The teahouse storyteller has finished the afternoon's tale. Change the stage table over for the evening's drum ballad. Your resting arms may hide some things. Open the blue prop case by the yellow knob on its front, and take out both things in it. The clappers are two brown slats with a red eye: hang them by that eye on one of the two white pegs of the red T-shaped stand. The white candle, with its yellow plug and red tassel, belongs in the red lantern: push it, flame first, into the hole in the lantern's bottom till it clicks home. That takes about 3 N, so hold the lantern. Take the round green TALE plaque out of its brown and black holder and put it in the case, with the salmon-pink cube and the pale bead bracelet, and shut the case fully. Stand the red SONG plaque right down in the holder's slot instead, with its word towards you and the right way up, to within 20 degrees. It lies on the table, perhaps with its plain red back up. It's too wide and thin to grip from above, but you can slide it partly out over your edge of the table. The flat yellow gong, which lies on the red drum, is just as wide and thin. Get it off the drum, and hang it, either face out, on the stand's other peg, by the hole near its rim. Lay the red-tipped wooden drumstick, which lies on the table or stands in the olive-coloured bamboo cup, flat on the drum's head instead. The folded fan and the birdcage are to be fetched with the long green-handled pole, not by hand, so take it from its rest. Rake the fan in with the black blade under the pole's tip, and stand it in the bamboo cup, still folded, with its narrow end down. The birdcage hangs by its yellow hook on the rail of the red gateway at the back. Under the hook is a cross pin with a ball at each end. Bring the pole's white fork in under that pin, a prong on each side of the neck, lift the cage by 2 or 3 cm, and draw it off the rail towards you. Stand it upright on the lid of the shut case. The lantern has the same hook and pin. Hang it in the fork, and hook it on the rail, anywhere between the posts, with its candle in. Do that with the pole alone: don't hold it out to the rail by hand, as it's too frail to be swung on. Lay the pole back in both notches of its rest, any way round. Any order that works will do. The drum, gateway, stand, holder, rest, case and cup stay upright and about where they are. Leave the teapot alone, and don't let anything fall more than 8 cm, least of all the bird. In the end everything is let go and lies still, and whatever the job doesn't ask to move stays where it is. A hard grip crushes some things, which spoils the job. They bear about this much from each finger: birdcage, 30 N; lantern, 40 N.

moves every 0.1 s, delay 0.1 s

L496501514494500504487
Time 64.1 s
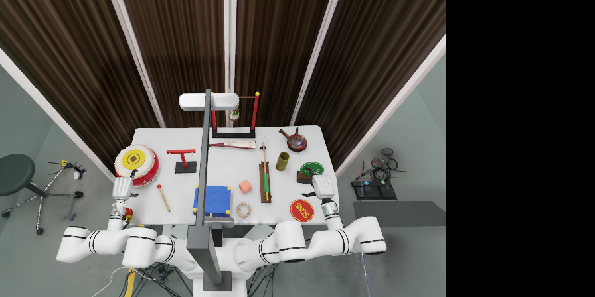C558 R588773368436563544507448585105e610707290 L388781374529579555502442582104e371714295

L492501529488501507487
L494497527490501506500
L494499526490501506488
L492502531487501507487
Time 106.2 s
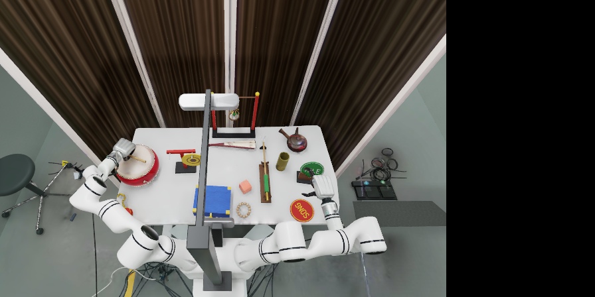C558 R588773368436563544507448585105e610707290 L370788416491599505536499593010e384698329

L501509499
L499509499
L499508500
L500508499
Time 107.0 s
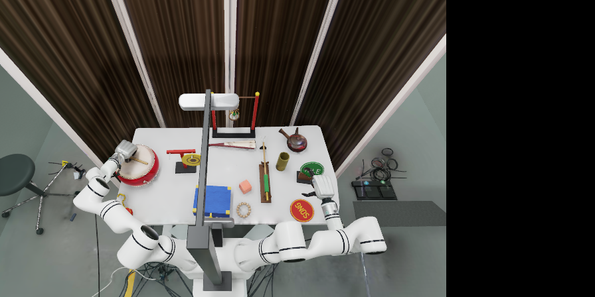C558 R588773368436563544507448585105e610707290 L371792416490599505536499593022e385701330

hold
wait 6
L503483497
L507466494
L513468489502502498510
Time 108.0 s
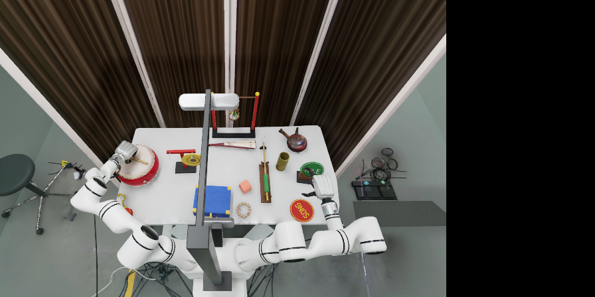C558 R588773368436563544507448585105e610707290 L372786414490599504536500593023e383696328

L520481481503504496510
L521491473502505495506
L510493485501502496500
L511495485501502497510
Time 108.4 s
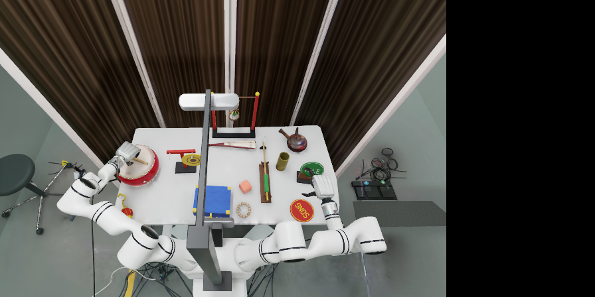C558 R588773368436563544507448585105e610707290 L380781406496600507541495591029e380687322

L519495478502505497510
L522495473502505495507
L513496483502503497500
L513496483502503497510
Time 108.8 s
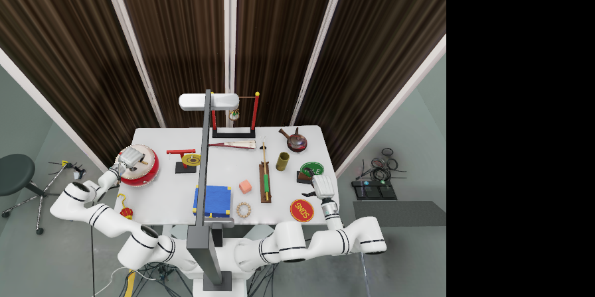C558 R588773368436563544507448585105e610707290 L387780397501599510547491588035e378684318

L519495477502504496510
L522496473502505495507
L514497483501503497500
L514497482501503497510
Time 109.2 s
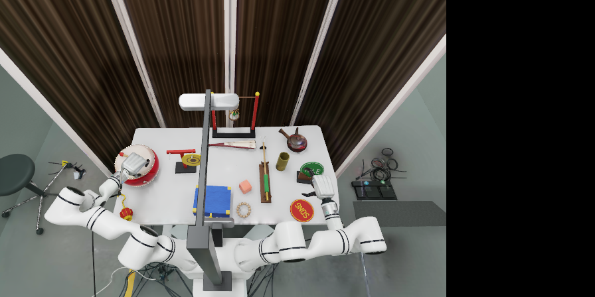C558 R588773368436563544507448585105e610707290 L395778388507599512552486584041e377683313

L518496476502505496510
L521497472502505496507
L513498482501503498505
L515498482501503497505
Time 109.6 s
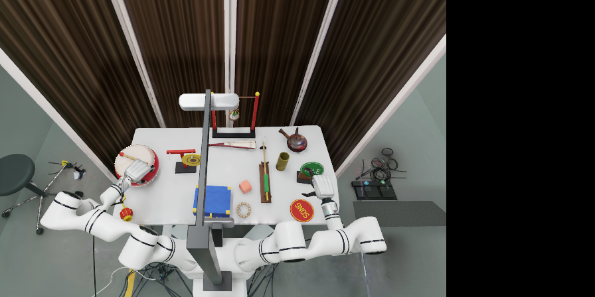C558 R588773368436563544507448585105e610707290 L403776379513598514556481580047e375682310

L520497477502505496505
L523498472501505495500
L515499482501503497500
L516502483501504497500
